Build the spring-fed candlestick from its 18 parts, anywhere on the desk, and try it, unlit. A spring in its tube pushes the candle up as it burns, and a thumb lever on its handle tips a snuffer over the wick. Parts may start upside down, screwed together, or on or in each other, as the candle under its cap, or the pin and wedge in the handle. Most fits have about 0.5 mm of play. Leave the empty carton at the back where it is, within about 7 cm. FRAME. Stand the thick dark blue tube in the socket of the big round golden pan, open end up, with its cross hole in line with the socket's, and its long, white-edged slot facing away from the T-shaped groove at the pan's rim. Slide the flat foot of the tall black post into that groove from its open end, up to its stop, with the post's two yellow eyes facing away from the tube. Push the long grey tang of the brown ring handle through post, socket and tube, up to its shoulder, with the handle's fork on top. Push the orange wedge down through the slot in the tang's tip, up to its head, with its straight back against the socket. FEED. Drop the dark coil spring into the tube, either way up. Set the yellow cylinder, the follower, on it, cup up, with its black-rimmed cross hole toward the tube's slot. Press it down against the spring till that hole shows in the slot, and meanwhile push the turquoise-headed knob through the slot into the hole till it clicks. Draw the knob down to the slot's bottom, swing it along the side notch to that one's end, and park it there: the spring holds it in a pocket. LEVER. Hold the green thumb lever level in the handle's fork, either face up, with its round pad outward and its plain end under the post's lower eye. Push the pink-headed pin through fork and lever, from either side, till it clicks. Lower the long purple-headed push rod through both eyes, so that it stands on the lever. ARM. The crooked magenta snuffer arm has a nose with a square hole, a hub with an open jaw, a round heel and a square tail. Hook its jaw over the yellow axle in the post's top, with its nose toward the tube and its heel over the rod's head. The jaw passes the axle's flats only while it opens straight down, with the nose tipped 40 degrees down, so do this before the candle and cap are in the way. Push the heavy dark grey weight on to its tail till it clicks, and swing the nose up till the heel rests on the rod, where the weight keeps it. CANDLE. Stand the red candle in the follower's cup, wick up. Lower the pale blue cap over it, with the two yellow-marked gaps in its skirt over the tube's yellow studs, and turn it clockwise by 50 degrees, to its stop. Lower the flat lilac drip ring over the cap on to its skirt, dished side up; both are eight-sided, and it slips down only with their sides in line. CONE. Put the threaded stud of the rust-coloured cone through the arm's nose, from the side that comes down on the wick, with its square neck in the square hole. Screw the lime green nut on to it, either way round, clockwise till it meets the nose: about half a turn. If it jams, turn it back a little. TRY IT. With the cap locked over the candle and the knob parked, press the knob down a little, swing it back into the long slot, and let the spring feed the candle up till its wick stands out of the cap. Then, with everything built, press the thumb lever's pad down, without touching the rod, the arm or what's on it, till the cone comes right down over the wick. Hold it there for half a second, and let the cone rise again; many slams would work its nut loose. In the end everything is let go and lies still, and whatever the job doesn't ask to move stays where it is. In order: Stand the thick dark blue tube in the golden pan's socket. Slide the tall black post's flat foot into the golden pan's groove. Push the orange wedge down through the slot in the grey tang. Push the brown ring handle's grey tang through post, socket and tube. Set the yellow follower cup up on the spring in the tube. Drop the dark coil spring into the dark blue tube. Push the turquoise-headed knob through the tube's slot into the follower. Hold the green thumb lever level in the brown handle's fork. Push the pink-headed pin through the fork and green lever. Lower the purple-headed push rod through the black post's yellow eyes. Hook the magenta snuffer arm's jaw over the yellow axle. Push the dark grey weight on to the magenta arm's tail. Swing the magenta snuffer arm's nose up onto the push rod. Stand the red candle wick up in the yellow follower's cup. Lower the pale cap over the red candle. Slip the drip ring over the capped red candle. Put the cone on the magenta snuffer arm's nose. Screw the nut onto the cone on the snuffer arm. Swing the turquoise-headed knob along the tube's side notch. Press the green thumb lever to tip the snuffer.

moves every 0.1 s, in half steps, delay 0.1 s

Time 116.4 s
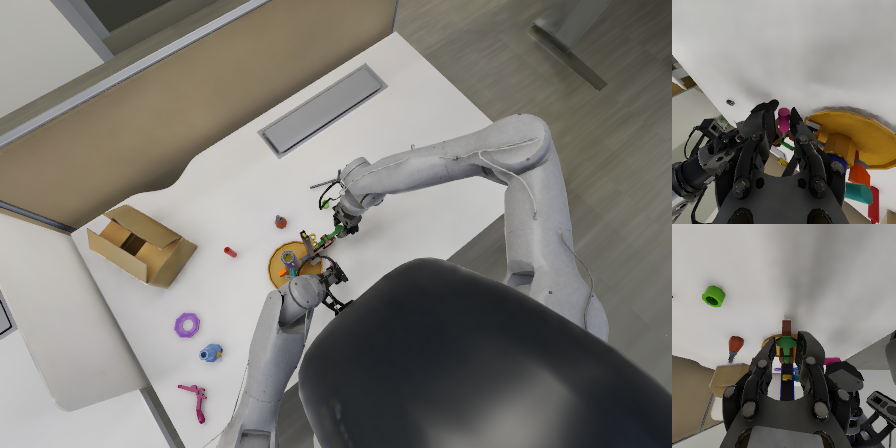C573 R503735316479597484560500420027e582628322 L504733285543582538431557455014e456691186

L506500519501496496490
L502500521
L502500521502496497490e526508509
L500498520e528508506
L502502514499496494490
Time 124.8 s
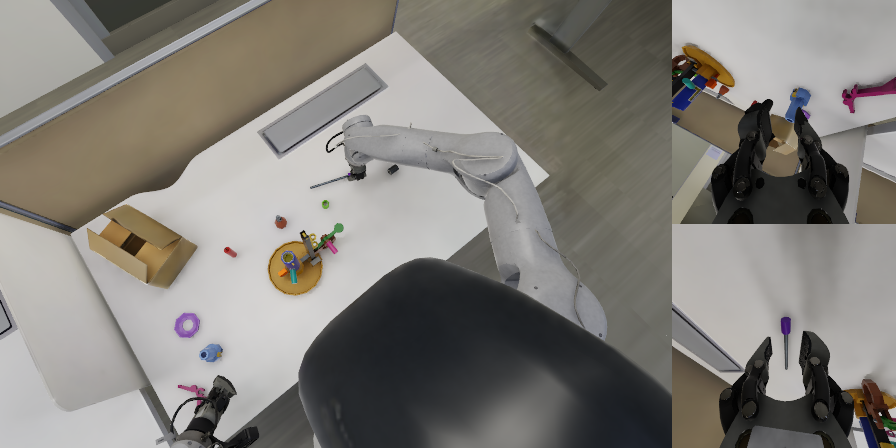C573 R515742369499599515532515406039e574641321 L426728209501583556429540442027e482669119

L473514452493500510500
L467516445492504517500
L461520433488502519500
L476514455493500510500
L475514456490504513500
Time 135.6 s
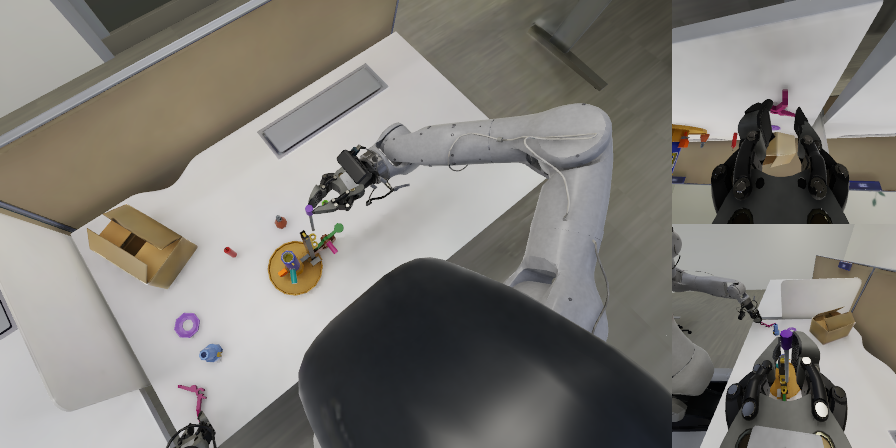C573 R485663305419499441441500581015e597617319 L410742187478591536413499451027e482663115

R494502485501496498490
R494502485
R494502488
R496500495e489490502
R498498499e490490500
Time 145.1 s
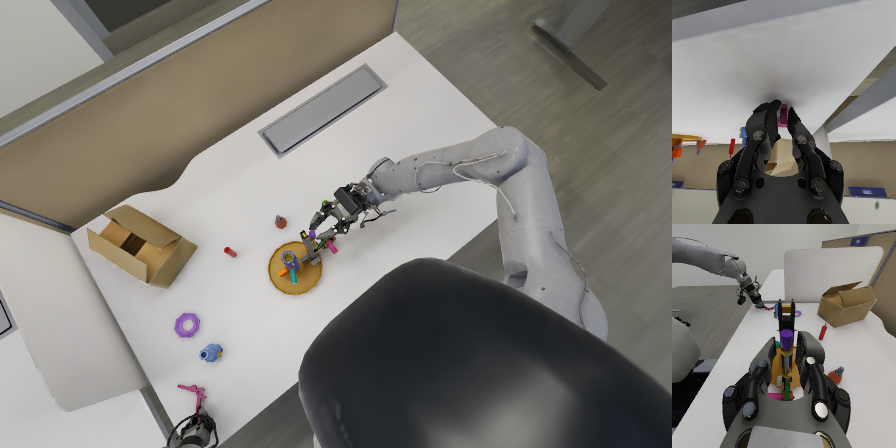C573 R486697303421498439438500579027e582636321 L408749191479591536412498452008e479667118

R546504542 L500444510505502506493
R540508540513504502500e540506497 L505452524509506514493
R540508543525502506500e544506495 L510450540516510522493
R537510548530502510500 L517450553518512526493
R529510544533500510500 L521456556518512526493
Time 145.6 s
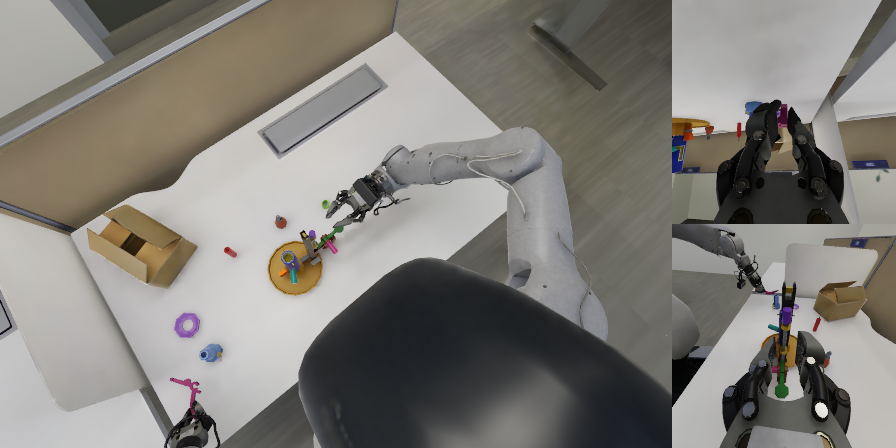C573 R497700313421504439439486578027e589637321 L408735199467582547410488458008e485664116

R517508528524498505500 L520472543514510518493
R517506528521498506500 L521474538512508517493
R523510530528496506500e517506498 L523466550516510522493
R520510527524496505500e520508497 L525472544514510515493
R517506530522498507500 L526474542514508515493
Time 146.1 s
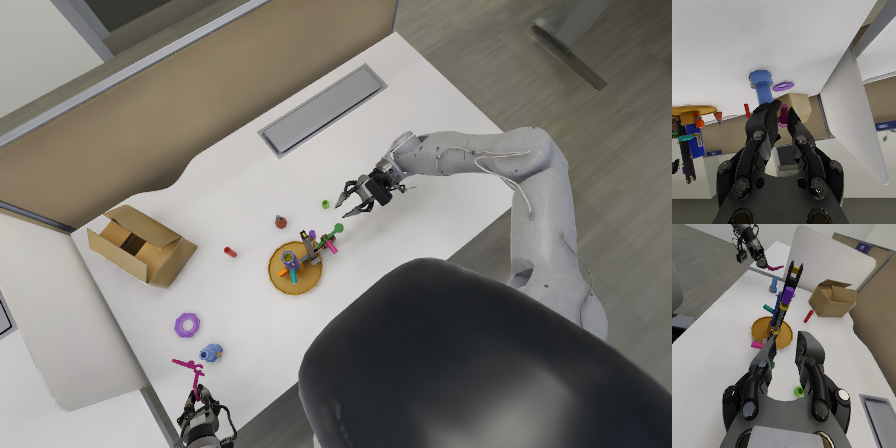C573 R502702319423514438437466570027e591636321 L413727210459568560410477464008e492663116

R520512530528496506500 L526466552516510522493
R518508529524496505500 L530472550514510518493
R518506529522494504500 L529472547512508517493e521510508
R521510528526494505500 L532468554516510519493e522512511
R518508526525494504500e511500498 L530468553517510518493
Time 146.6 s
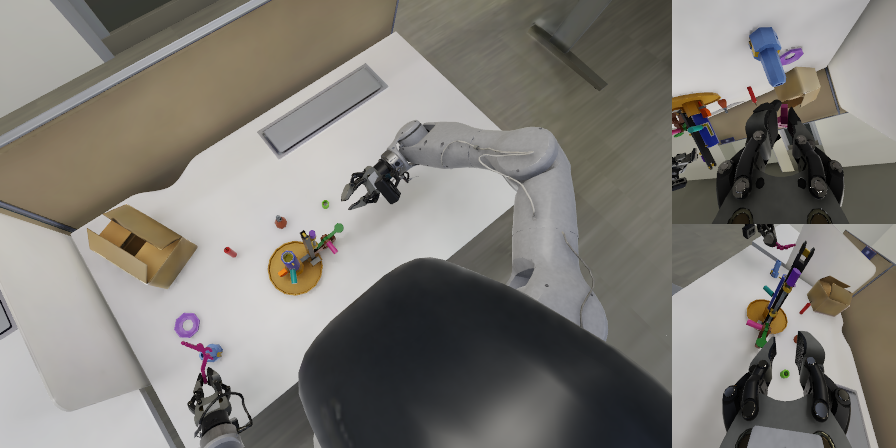C573 R507705325426525438436448556027e593636320 L419719223452551571412464468008e496664117

R518508526523494502500 L530470553514508518493
R518508529525494504500 L532468557514508521493
R520510527525494504500 L535468559516510519493
R520508527523494502500 L535470556514510518493
R521510528524494501500 L538470556514510518493
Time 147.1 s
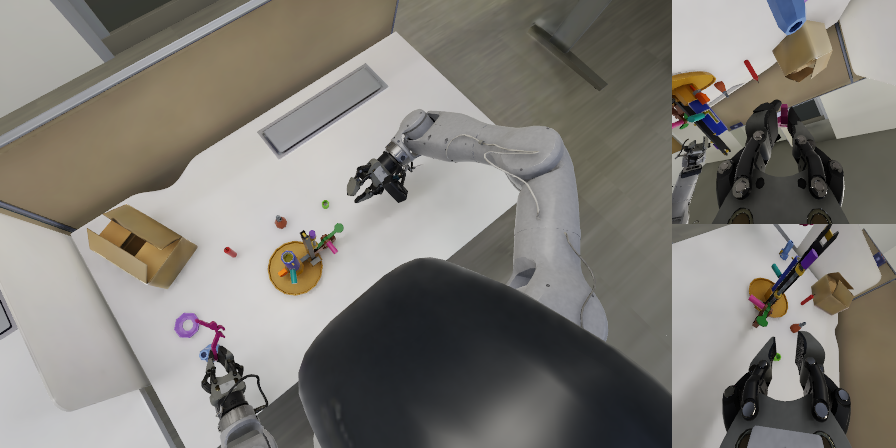C573 R511708331429536439433437539027e594635320 L427711236451533581418452469008e497668120

R521508528524492501500 L538470559514510518493
R513504520514496501500 L524484535510506510493
R511504518514496501500 L525482536510506510493
R516508519522492501500 L532476547511506516493
R518508526524492501500 L540470560514508518493
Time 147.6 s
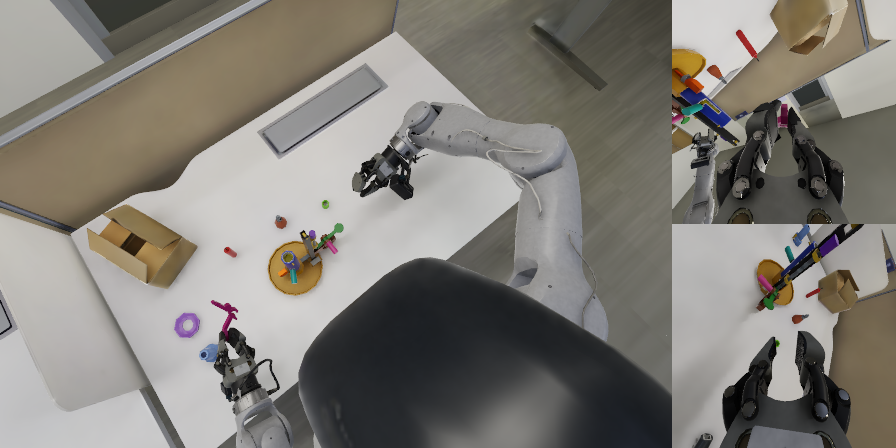C573 R515710336433546442432431523027e594634320 L434704248453518586423443470008e497673124

R513504520516496499500 L527482540510506510493
R513506520516496499505 L527482540510506510493
R516508522520492500505 L534476548511508516493
R519508524523492500500 L541470558512510517493
R513504520516494499500 L529480542509506512493e510522530
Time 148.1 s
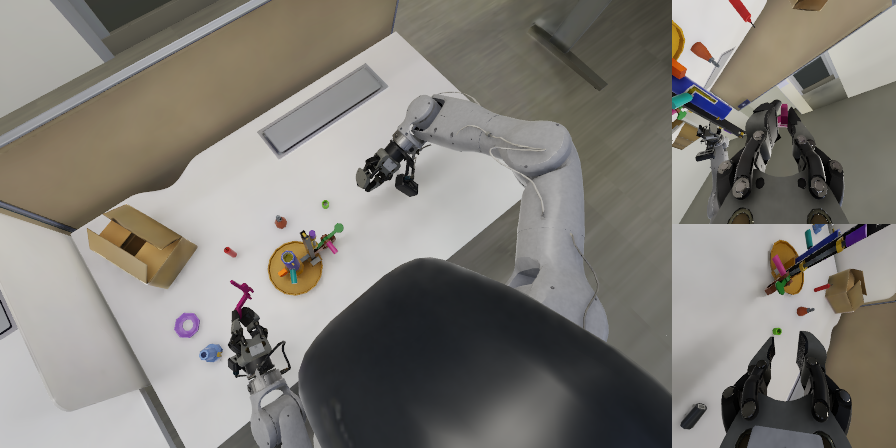C573 R519713341437557447430429506031e595632320 L443698260457503590429436469008e497679130

R512504517516494499500 L529480542509506512493e513522532
R517508520520490497500e508498499 L535478549512506514493
R518508523521490498500 L542472557515508516493
R510502517514494501500 L532482541509506512493
R514506515514494498500 L530480540507506510493
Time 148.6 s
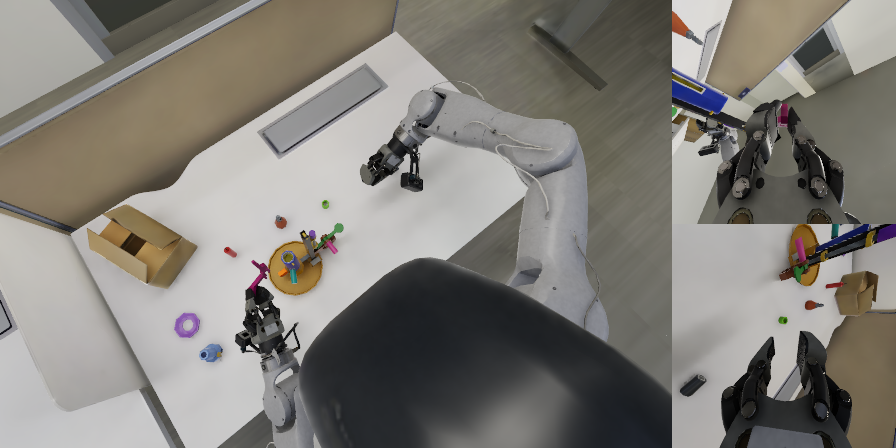C573 R523715346442565451429430490032e596630320 L451693271463490592436431467008e497685139

R516508519518490499500 L535476549510506513493
R519508522521490498500 L542472557514508515493
R512504517516494499500 L532482541509506512493
R512504514514492498500 L532482541507506510493
R517508518517488498500 L538478549510506513493
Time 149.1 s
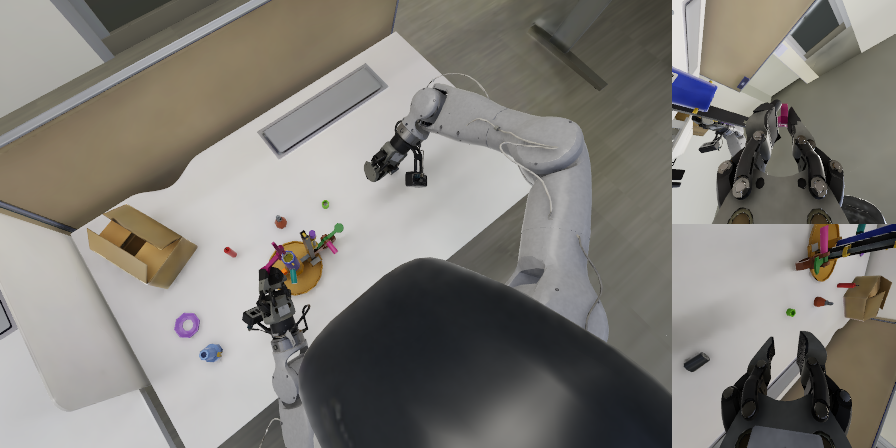C573 R527717350448574457429434474032e596628320 L460688282470479593443426465008e496690147

R516508522520488497500 L545472556512508514493
R510504517514492498500 L533482540507506510493
R514506518518486496500 L528500533508504509493
R522514527528480493500 L530516537507504510493e508512543
R523514530530478493500 L522514527504504505493e509508532
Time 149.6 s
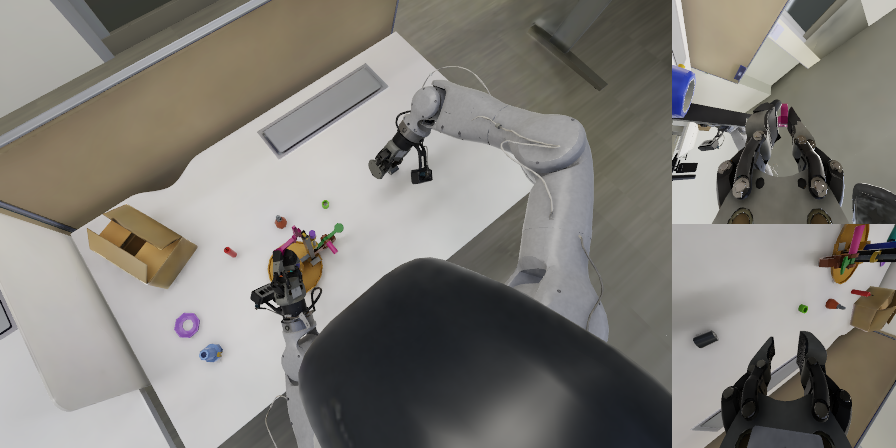C573 R532720356456583466431444454032e596626320 L469686292477469592449423462008e496693156

R524512528529476494500 L506502509
R524512528528474493500
R525514526526474492500
R522514524526472492505
R522514524526472492505
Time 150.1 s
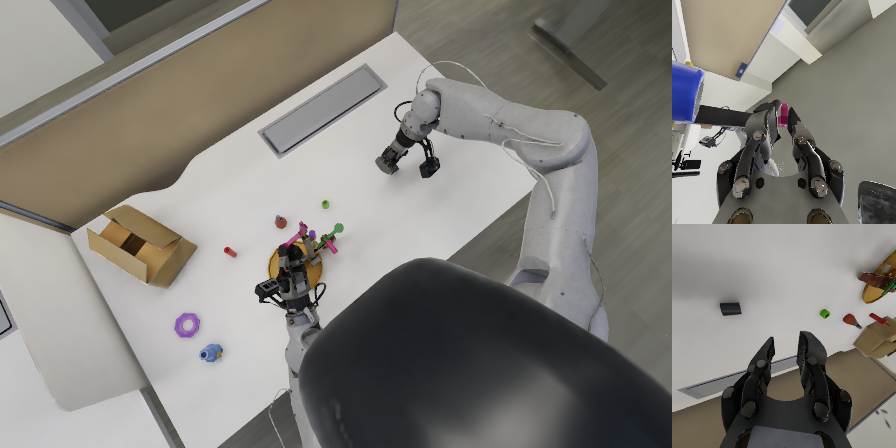C573 R538724363469593480442465427033e596624320 L470686294478468592449423461008e497694159

R519512522523472492500
R520514520522470494500
R520514520520468493500
R521514518520466493500
R517514518518466496500
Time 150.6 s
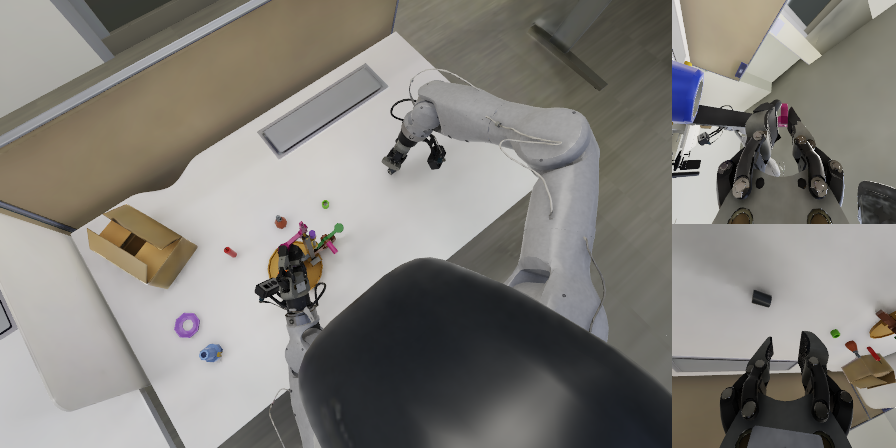C573 R544728370480598493464486408036e594622320 L470686294478468592449423461008e497694159

R518514513515466496500
R519514514515466496500
R519514512514466495500e465474504
R517514510511464498500e412450504
R522510514514460495500
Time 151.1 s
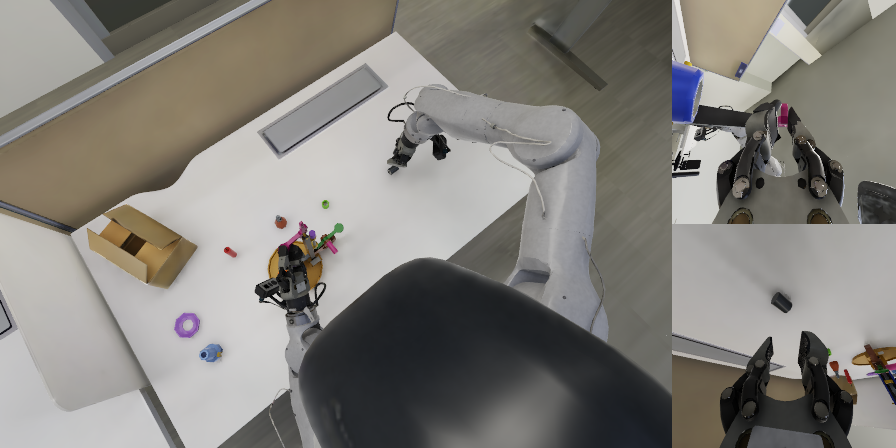C573 R547733373480598499494498400036e586620320 L470686294478468592449423461008e497694159

R528508516513462492500
R528510513510460493500
R526514509509460494505e358542476
R527516508508458496505
R524516505504458498500
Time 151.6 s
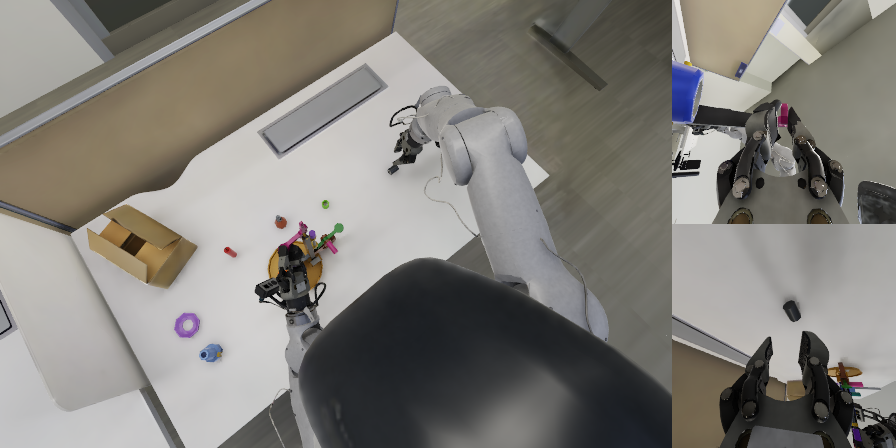C573 R550734376478597502528509404040e558621317 L470686294478468592449423461008e497694159

R523516502503460500500
R518518499500462503500
R516516495496464505500
R512520497496476502500
R511520498498490499500
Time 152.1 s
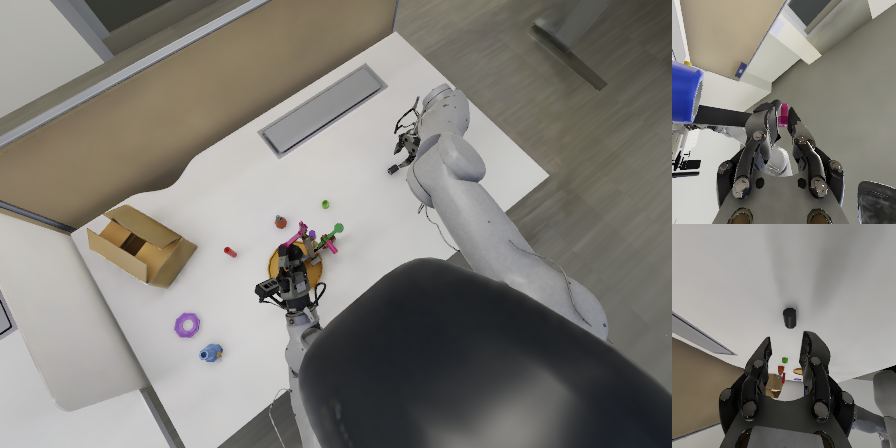C573 R552738376474596494556511418040e550636315 L470686294478468592449423461008e497694159

R504518498e498538493
R501514498499498502500e494540491
R504518495497494498500
R502516497498494499500
R501510498
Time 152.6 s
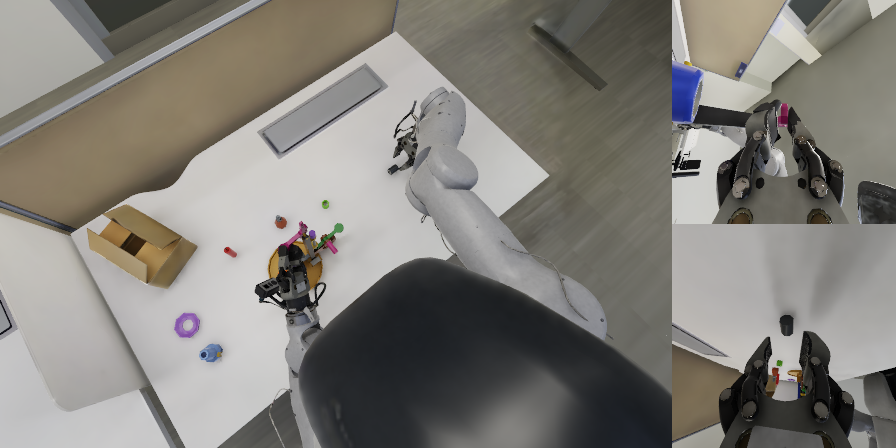C573 R552742376473596492559510420040e551644314 L470686294478468592449423461008e497694159

R503504500e498520493
Re496518495
R506502499
hold
hold
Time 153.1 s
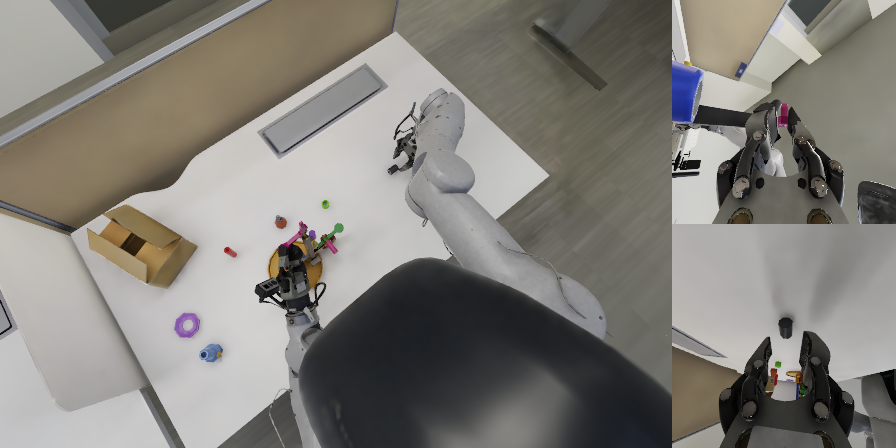C573 R552742375473596492559510420040e551646313 L470686294478468592449423461008e497694159

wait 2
L500502500498500499493
L501504498497500498493
L501508498
L501512498
L501518498
L500518500
L500516500
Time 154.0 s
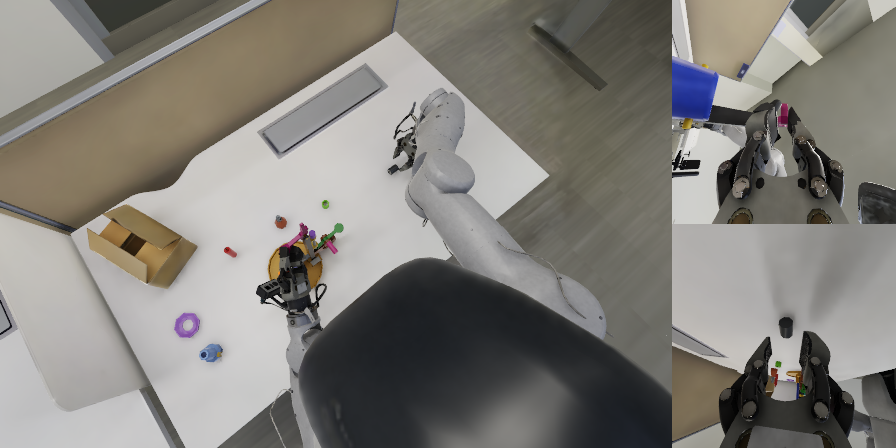C573 R552742376473596492559510420040e551646313 L470689293478470593448423462008e497694159

L500514500
L500516500
L499516502
L499516502
L500512500
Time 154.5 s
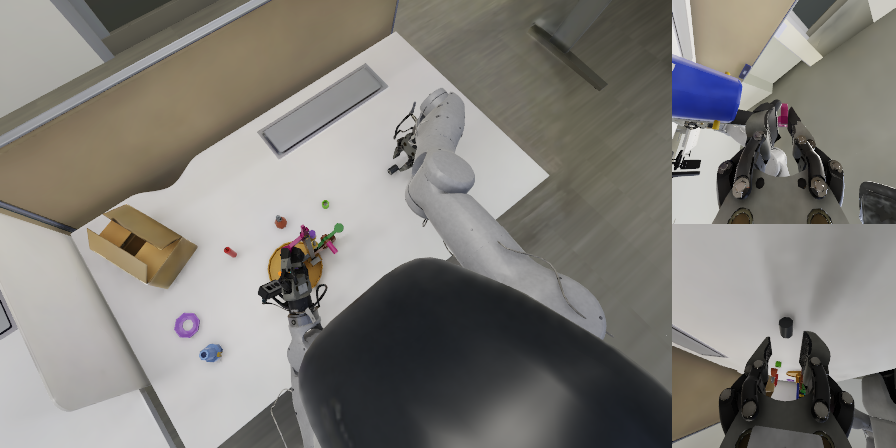C573 R552742376473596492559510420040e551646313 L470693293478470593448423462008e497694159

L498506499
L498504499
L500504500
hold
L500504500
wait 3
L500502500500500500514
L500502500500500500514
L500500500500500500511
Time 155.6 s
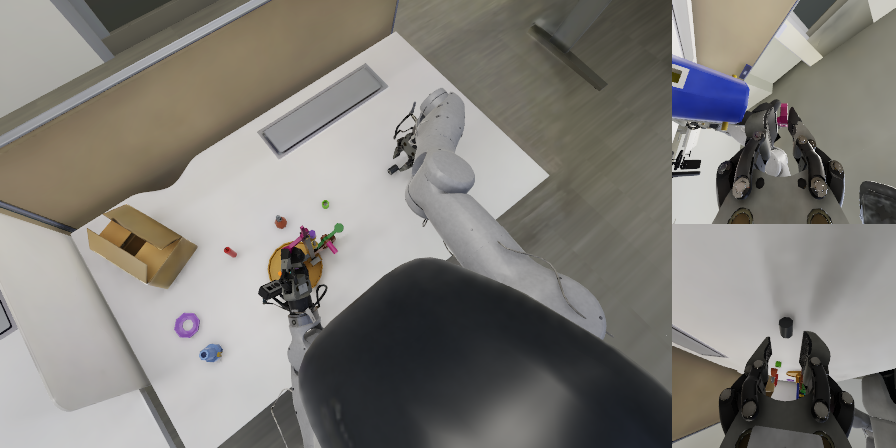C573 R552742376473596492559510420040e551646313 L470694293478470593448423462019e497694159

hold
hold
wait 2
R497514500
R494526498
R495528496
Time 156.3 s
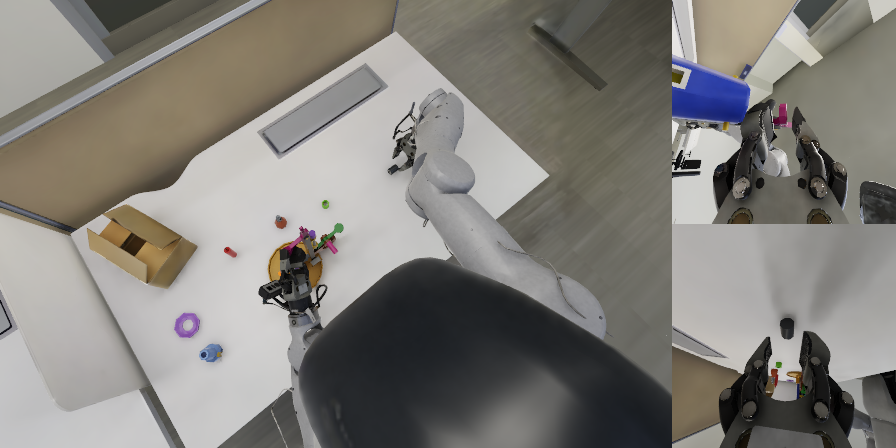C573 R551745376473596493559510420040e551647313 L470694293478470593448423462021e497694159

R497522498
R498518499
R498518499e506522495
R498516499e506522495
R502514497
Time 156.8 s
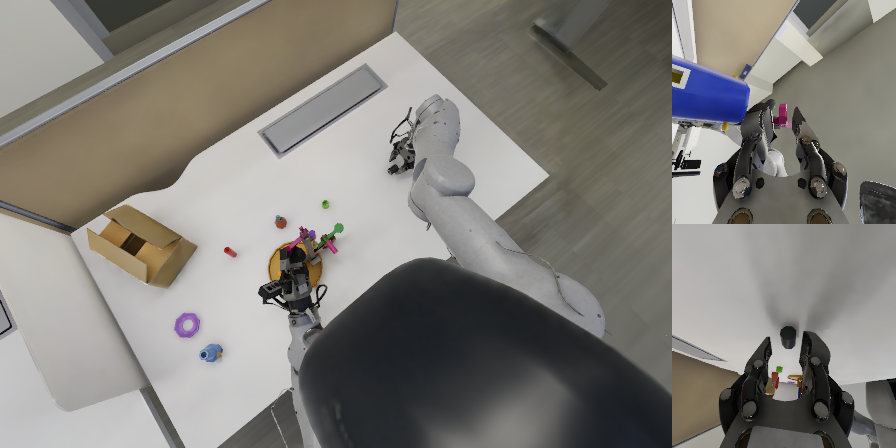C573 R550749375473596492559510420040e553651313 L470694293478470593448423462021e497694159

R498512499
R498510499
R501506498500502500466
R501504498500502500466
R502502501500500500478
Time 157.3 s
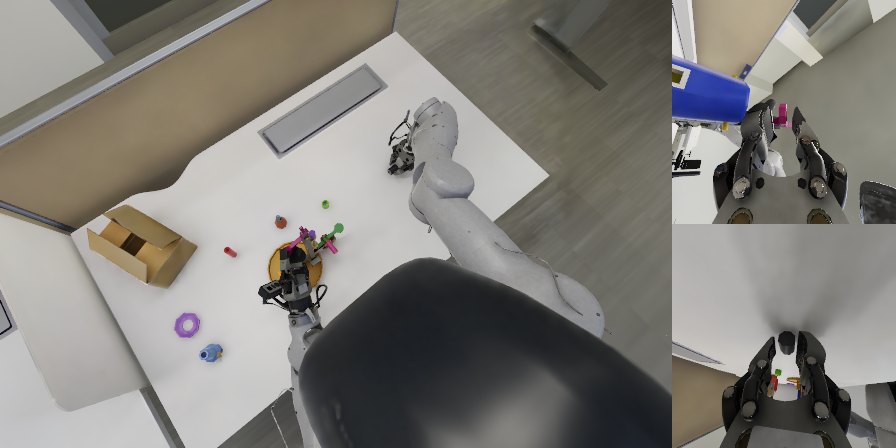C573 R550751375473596492559510420022e553653312 L470694293478470593448423462021e497694159

R500502500500500500486
R501502498500500500486
R503502500500500500486
hold
hold
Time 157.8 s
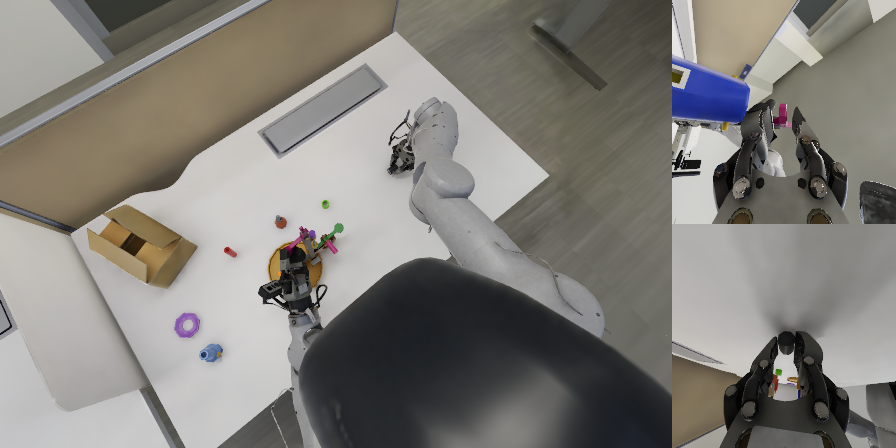C573 R550751375473596493559511420022e553652312 L470694293478470593448423462021e497694158

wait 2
R502474507502502501490 L503510472499500502500
R505446514502504504490 L509518444
R500448517504504505490 L509522449498500503500
R503460540512510511490 L497516458495502514500
R507466558517516518490 L484508458493502522500
R512476544512512511490 L484506471496500515500
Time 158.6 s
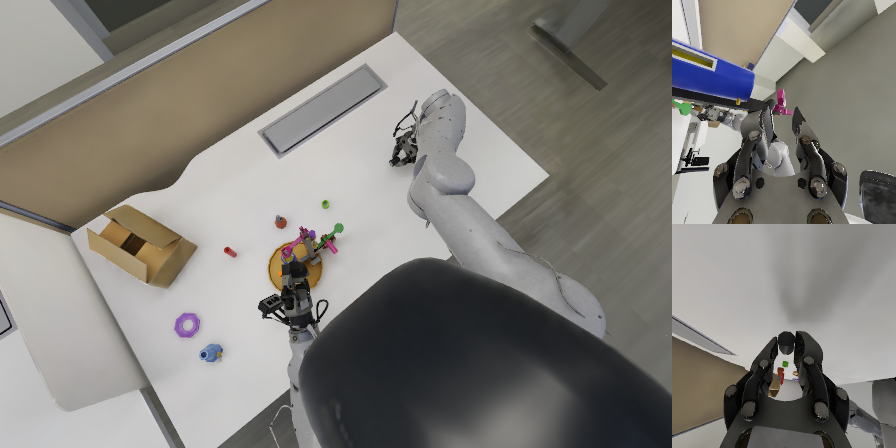C573 R551741382465594501552520417022e553648314 L470697282481470594455418465021e495691151

R512480547513514512490 L482504481496500519500
R507476563518520519490 L473506482493500530500
R511480548514514515490 L474504485493500522500
R514480548514516515490 L474504488493500522500
R513474562517522518490 L471506488492502531500
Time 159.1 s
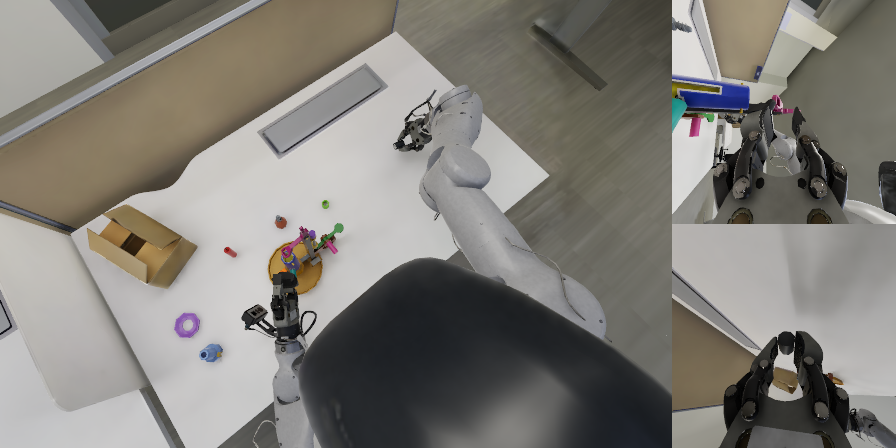C573 R553737394455588517537535414022e560646317 L465697278487472595471409469021e490690146

R514478545513516512490 L474506491495500524500
R515476546512518514490 L476504492495500524505e486498495
R518470559517524518490 L473508490492502531505
R519478544512518511490 L472508491493500522500
R519476542512518511490 L475506494493500522500
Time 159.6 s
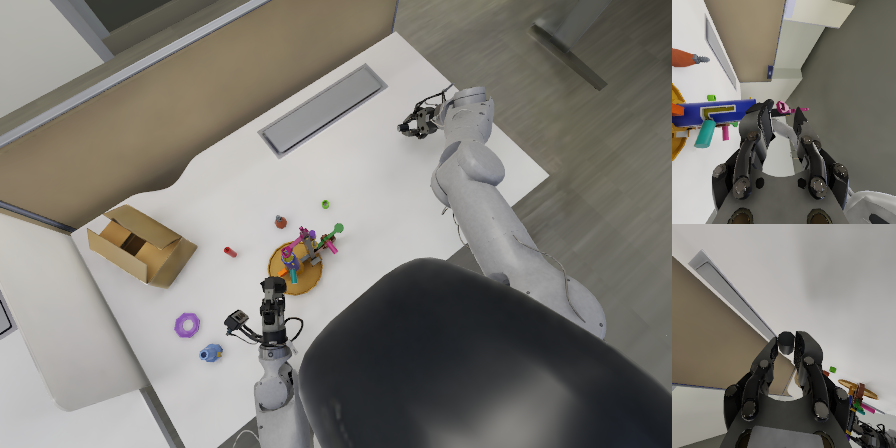C573 R558732406451579535516548414022e566646318 L459699276494475597493404475025e484689144

R523468555515526516490 L472510494492502531500
R523476540510520513490e525486506 L474506495496500522500
R524478538509520512490e525486506 L474510495495500524500
R527468553515528516490 L472516494490502533500
R541464558517534518490 L461516496490500537500
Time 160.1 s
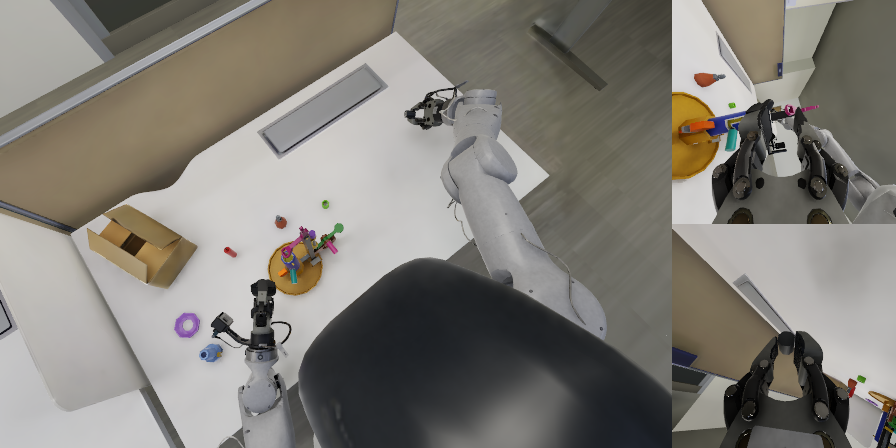C573 R564727418451569554492558419022e571644320 L453701275501481598517403481025e479689143

R546468552512534517490 L462518497490500537500
R549472547510536517490 L463520500491500536505
R549472545510536517490 L463520500492502537505
R550474537510536517490 L463520502491502538505
R550478533508536516490 L462522504490500537500e485504514
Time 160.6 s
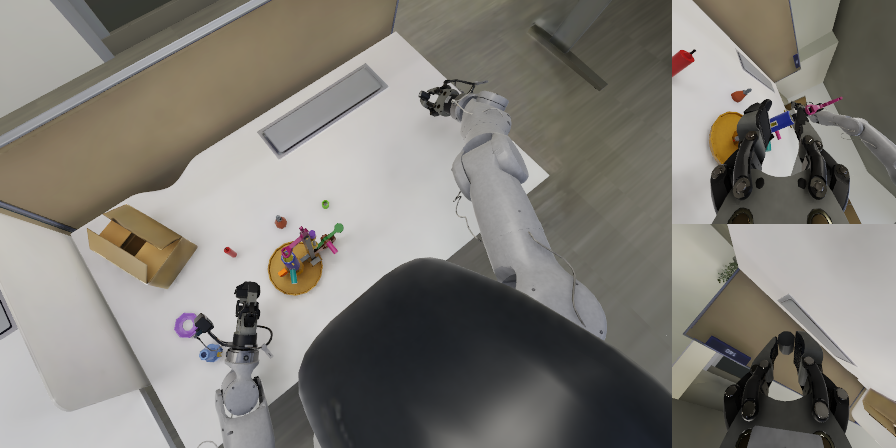C573 R576721429463557573459561432022e576642320 L445706275507490599548413488030e472688144

R554484525504536515490 L462524507490500537500e488506516
R553486523504536515490 L462524507491500536500
R552490517504538515490 L463524510492500537500
R550494510501538516490 L464526511491500538500
R546498502498536516490 L465528514491502536500
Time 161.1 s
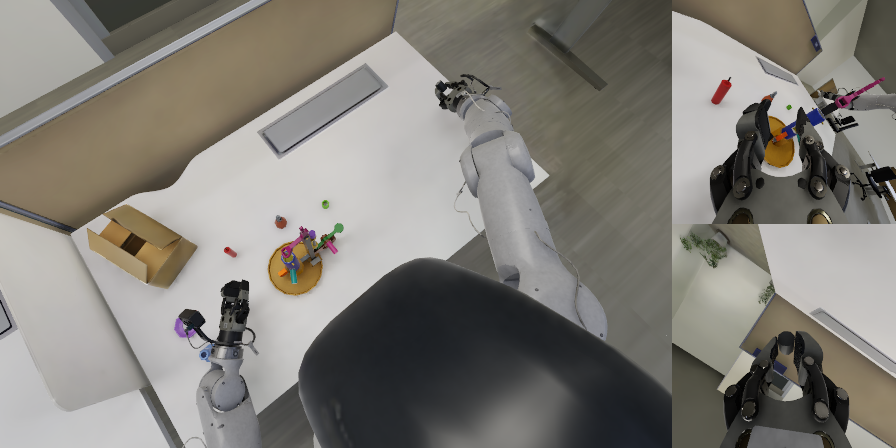C573 R590720434483552583432555452022e578639321 L437713277509502600574433494031e467689148

R544500498498536516490 L466528515491502536500
R542504491497536518490 L465532516490500537505
R537508488494536518490e516476502 L468532519490500537505
R533512482492536517490e516474502 L467534520491502536500
R528512479493536520490 L469534522491502536500
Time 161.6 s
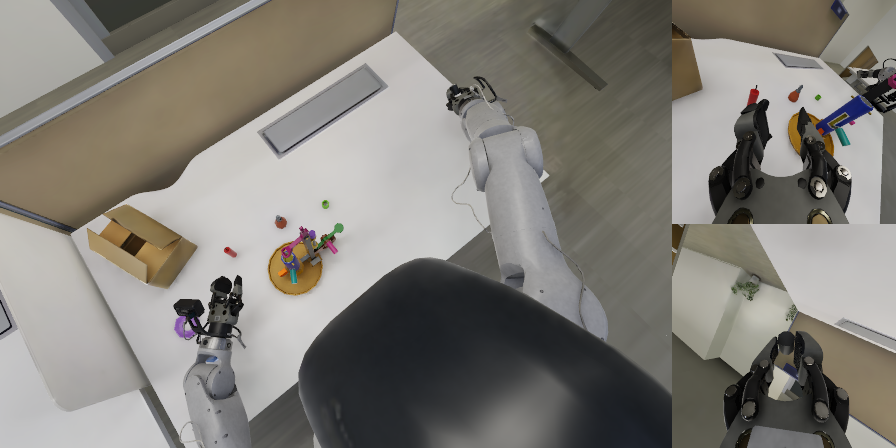C573 R601723430503556583413542475022e579635321 L429720281508514599592461498036e462690153

R522518471490534520490 L469536524490502537500
R518520466488534519490 L471536526490502537500
R509520462487532518490 L471538528491502536500
R503522460487532518490 L472540531492500534500
R495524454486532519490 L479536544494500525500
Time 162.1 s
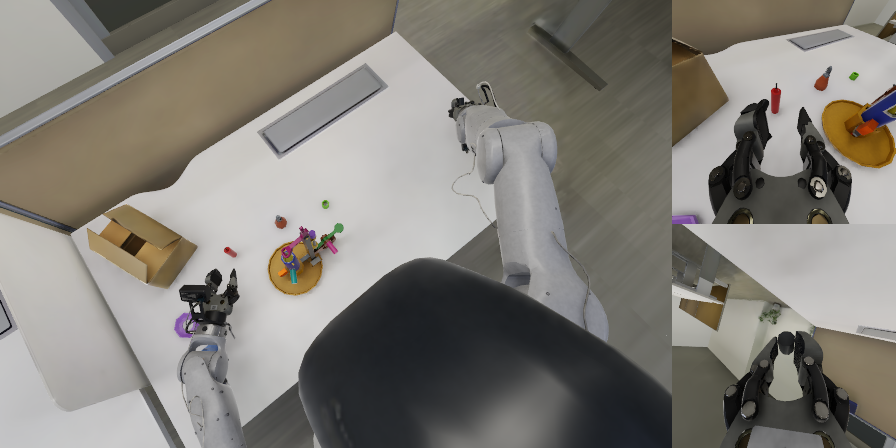C573 R605729421517567572404526499022e581629322 L422730288502524597600494499036e457690161

R489524449484530521490 L491530556496502515500
R480522447483528522490 L495516536498500506500
R475522446482528521490 L496506512
R468520443482526521490
R462518444483524520490
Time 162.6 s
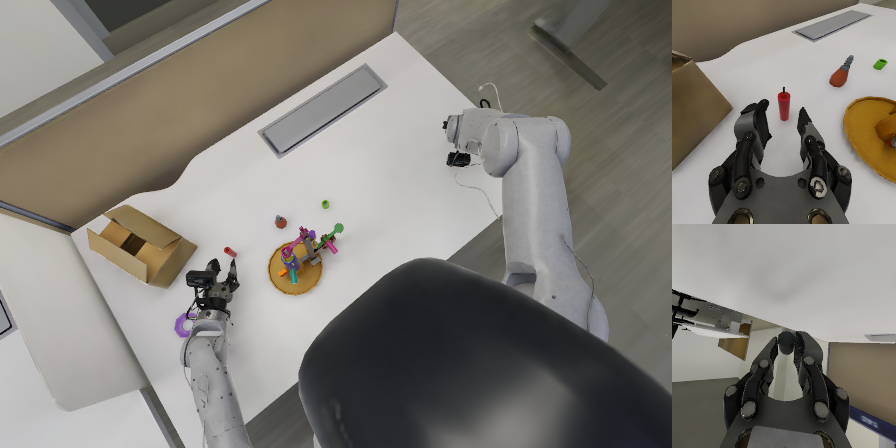C573 R600737406520581554403510521022e582623321 L421734295501526597600500499036e455690168

R475510464488516513490
R471506466488514513490
R465508454485518516490
R463508460486516515490
R462504461488514513490
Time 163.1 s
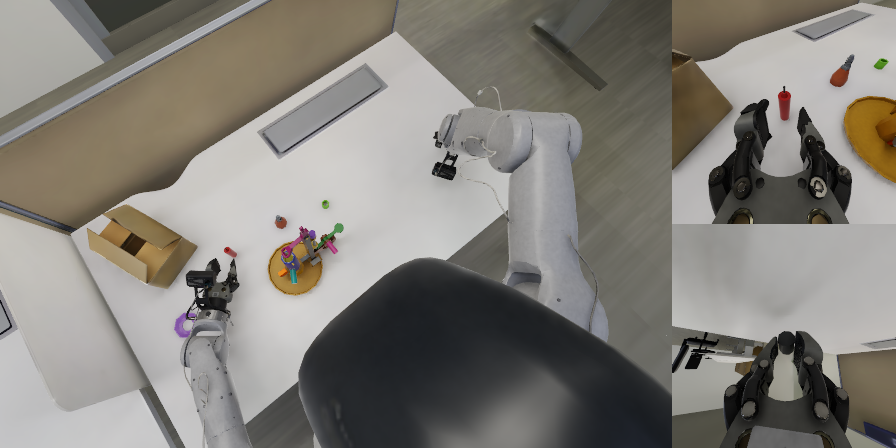C573 R592741393517590540406502535022e583619321 L420734295501526597600500499036e455690168

R455502454485514516490e522484497
R455502454485514516490e524486495
R454498458485514516490
R449498454484514515490
R446496455485514516490
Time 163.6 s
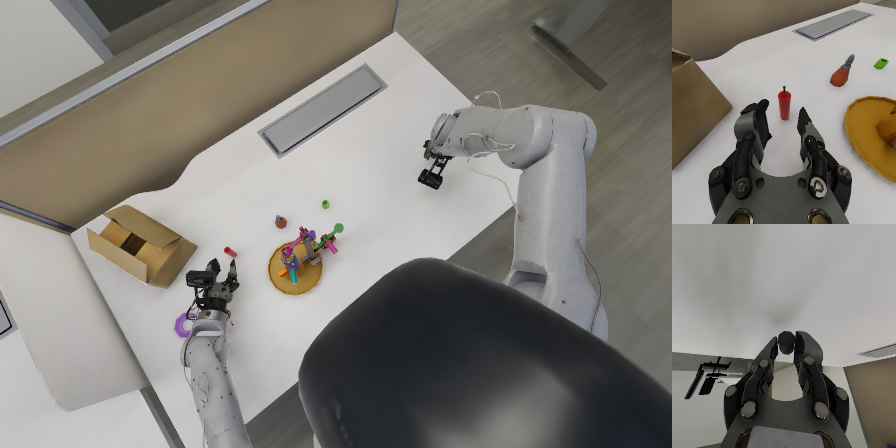C573 R580742381508597524412496546022e586616320 L420734295501526597600500499036e455690168

R445494453485512516490
R445490453485512516490
R444488455485512516490
R463490472490506510490e518496496
R463488472490506510490e520498497
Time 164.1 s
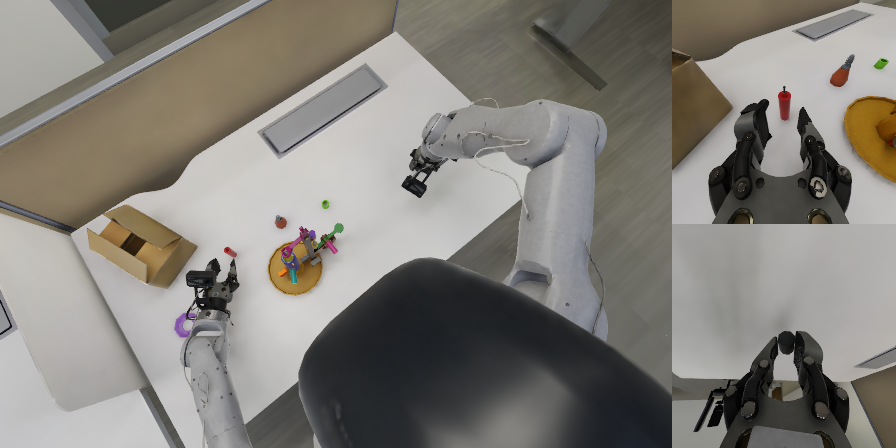C573 R567740369498599511417492555022e588613319 L420734295501526597600500499036e455690168

R452486464486510515490
R441482458484510518490
R460486473490506510490
R460484473490506510490
R452480464488506513490
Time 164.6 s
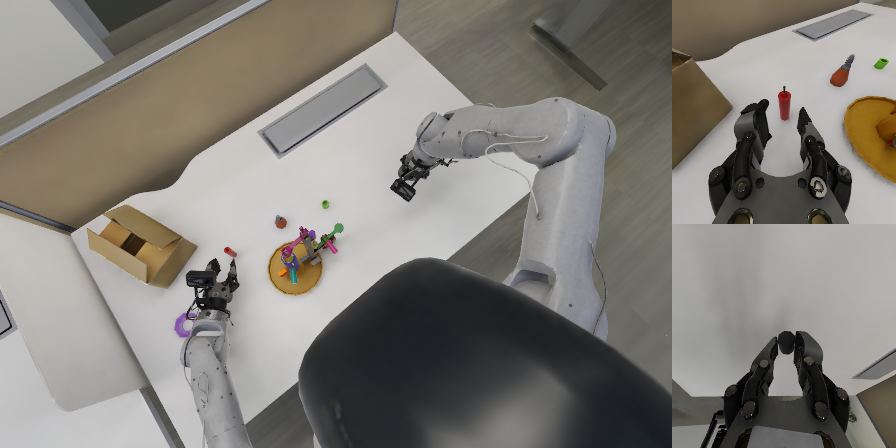C573 R556738360488599500422490562022e590612319 L420734295501526597600500499036e455690168

R443476459485506516490
R462482474490506510490
R461478476490506510490e518500496
R452474467488506513490e522500497
R442470461485506516490
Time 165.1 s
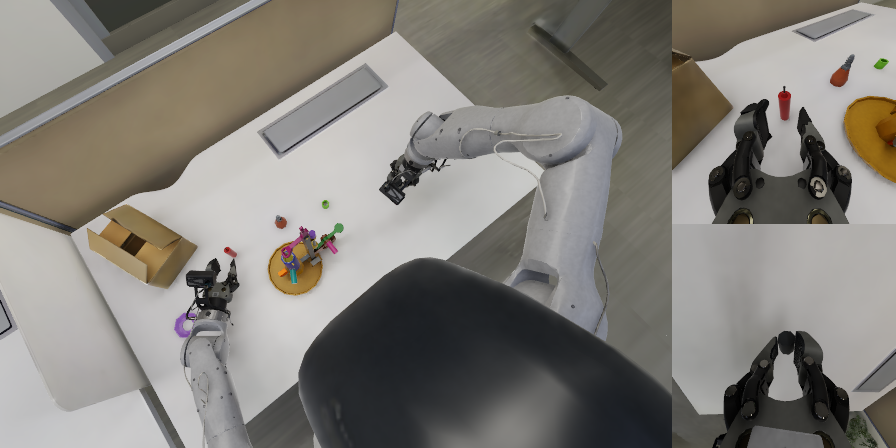C573 R544732351476597490426489567022e592610318 L420734295501526597600500499036e455690168

R462478474490504510490
R461474476490504510490
R454468468488506513490
R445464463486506515490
R464474475490504510490
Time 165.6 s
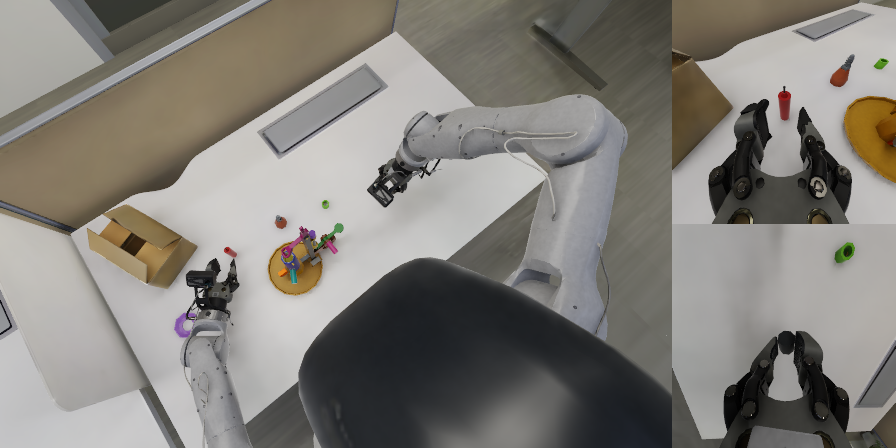C573 R532726342465592480431490571022e594609317 L420734295501526597600500499036e455690168

R464472475490502510490
R456464469488504513490
R446458465486504515490
R462470477490502510490
R465468476490502510490
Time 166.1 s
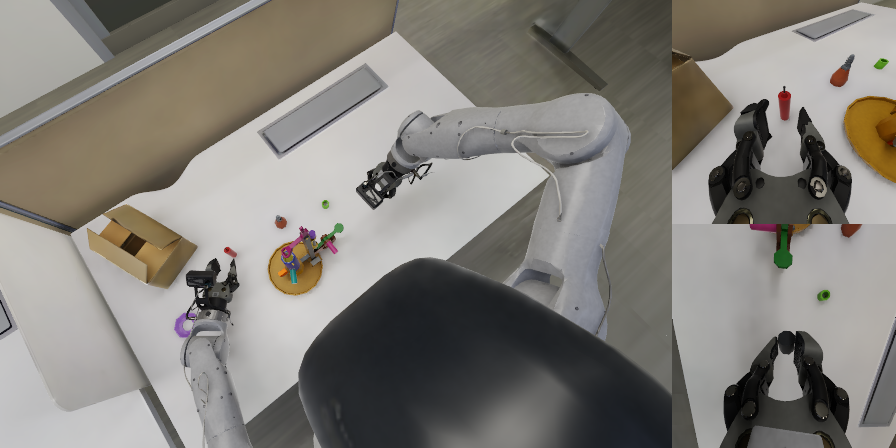C573 R522718334456585472433490574022e594608317 L420734295501526597600500499036e455690168

R457460470488504513490
R449454464486504515490
R467468478492502511490
R467466478490500510490
R460456473489502512490
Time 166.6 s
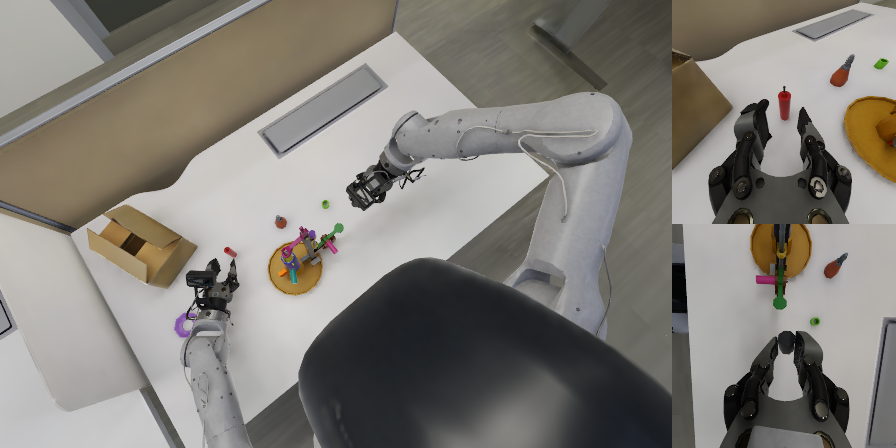C573 R513710327447577464436492577022e595607317 L420734295501526597600500499036e455690168

R452448467488502513490
R468464476490502510490
R470462477490502510490
R463454472489502512490
R457444468486500515490
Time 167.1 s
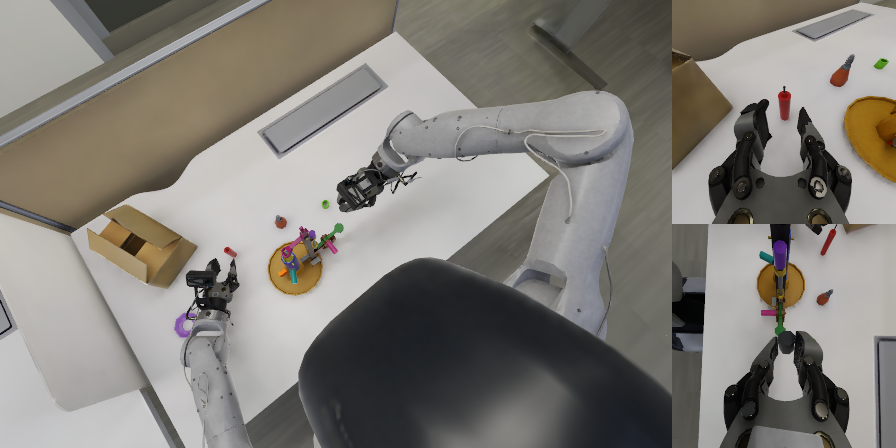C573 R503699319439567458439494579022e595606316 L420734295501526597600500499036e455690168

R471460478492500511490
R471460478493500510490
R465450474489502512490
R460440470486500515490
R474458478490500510490
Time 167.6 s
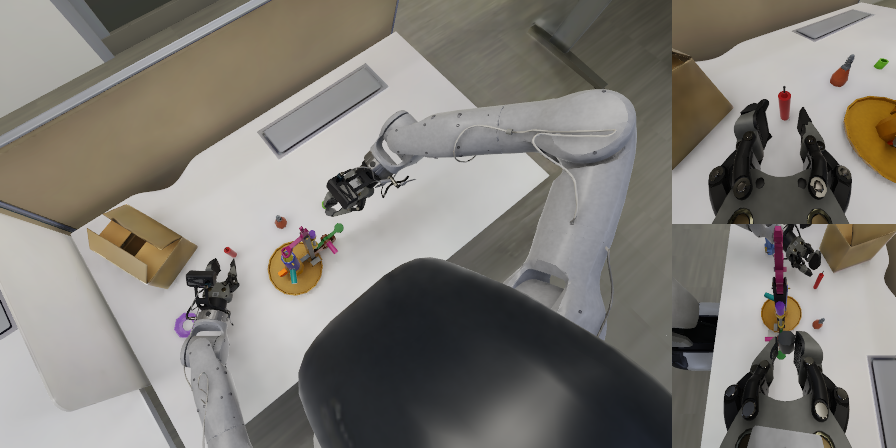C573 R494687312432555452440496580022e595605316 L420734295501526597600500499036e455690168

R474458478491500508490
R470448473489500512490
R464438468486498515490
R476458479490498510490
R479462482494500508490
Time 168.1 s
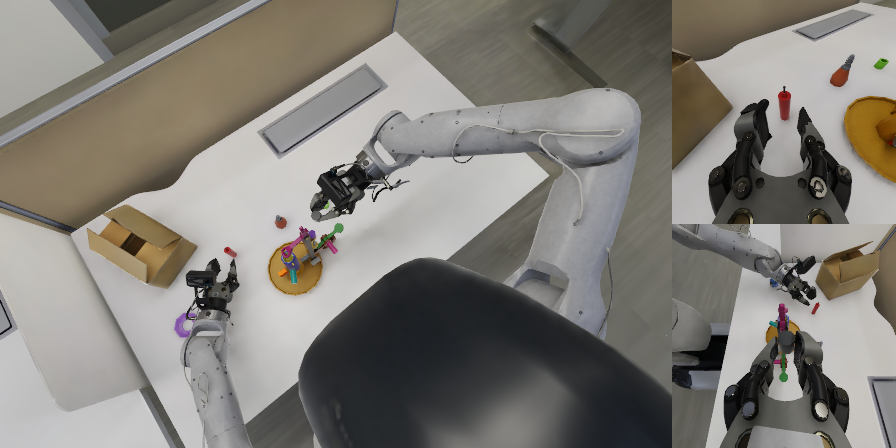C573 R487676306428544447440498580022e594603315 L420734295501526597600500499036e455690168

R480460480491500508490
R478460479491498508490
R482468484494500508490
R487474488495500506490
R490478490
